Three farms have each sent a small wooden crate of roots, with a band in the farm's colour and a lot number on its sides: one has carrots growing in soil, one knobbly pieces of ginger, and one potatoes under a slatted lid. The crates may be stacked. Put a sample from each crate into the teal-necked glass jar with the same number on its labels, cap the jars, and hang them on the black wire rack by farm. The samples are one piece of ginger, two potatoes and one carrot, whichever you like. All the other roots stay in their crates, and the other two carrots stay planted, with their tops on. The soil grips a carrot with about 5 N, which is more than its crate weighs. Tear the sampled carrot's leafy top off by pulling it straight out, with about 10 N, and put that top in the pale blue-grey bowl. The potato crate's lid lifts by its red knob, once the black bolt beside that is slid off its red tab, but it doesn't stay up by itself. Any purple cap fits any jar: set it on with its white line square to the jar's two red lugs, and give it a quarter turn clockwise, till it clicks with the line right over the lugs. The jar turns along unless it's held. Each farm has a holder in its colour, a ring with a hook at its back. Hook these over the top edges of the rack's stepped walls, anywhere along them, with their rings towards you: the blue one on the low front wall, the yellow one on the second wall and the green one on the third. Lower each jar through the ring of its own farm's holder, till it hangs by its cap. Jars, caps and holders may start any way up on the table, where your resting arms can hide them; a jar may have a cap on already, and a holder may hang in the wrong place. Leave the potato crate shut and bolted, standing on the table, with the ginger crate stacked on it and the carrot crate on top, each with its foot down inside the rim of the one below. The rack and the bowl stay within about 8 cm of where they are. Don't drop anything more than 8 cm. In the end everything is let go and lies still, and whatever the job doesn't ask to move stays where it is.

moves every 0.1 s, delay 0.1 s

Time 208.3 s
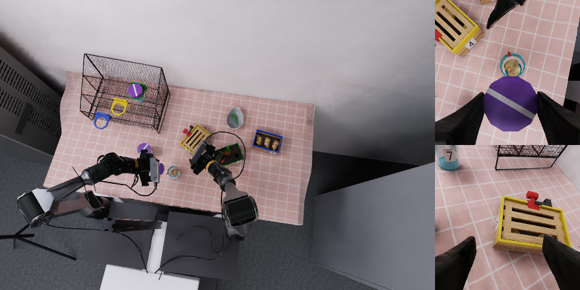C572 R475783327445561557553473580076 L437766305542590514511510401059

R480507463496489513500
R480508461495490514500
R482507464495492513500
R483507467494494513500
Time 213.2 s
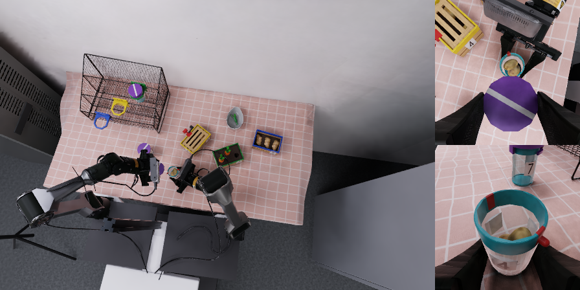C572 R450798309421548539544499590048 L437766305542590514511510401059

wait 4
R500492501502506500490 L502500499
R499485502504511501490 L504500499
R500483502505512501490 L504500499
R501482504505512501490 L503500500
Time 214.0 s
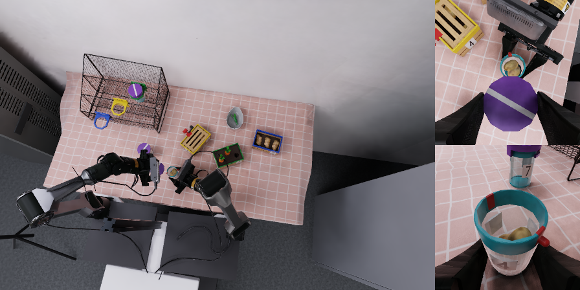C572 R450796309425548546551497586048 L437766305542590514512509401059

R500483504505510502490 L503500500
R500484504504509502490 L503500501
R500485504503508501490 L503500501
R500487503503506501490 L503500501
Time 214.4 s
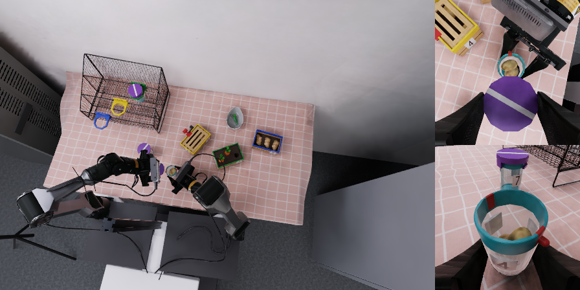C572 R449791310430545556560494580048 L437765305542590514512510401059

R500490502502505501490 L502500501
R500491502502505501490
R500490502502505501490
R500492502502503500490
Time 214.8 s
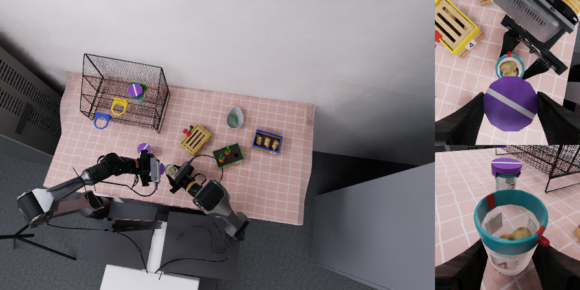C572 R448790311432543560564493577048 L438765305543589514511510401059

R501494502
R500496501
R499496500
R499495500
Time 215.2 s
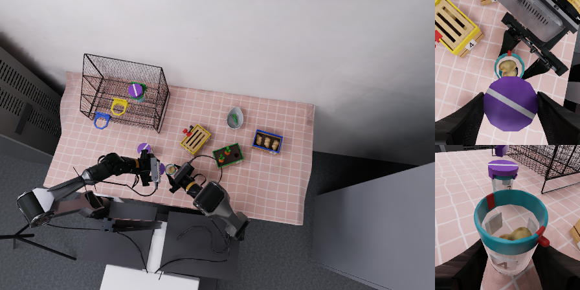C572 R449789311434543561565492576048 L438766305542589514511510401059

R499495500
R500496501
R500498500
hold
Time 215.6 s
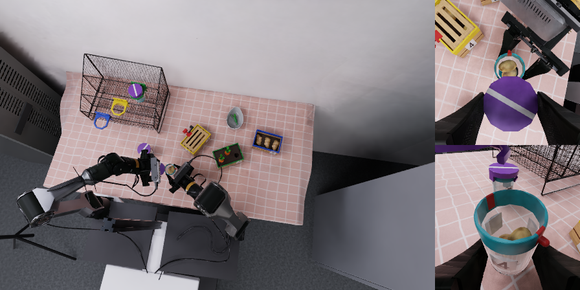C572 R449788311433543561564492576048 L438766305542589514511510401059

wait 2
L511499502498500501490
L522499504496500502490
L527499504493499503490
L526500502491499504490
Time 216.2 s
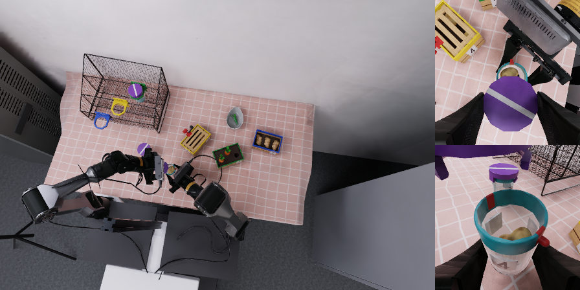C572 R449788311433543561564492576048 L444765307542590512511508401059

L518502501489499505490
L512503500488499506490
L505504498488499506490
L500504497489499505490
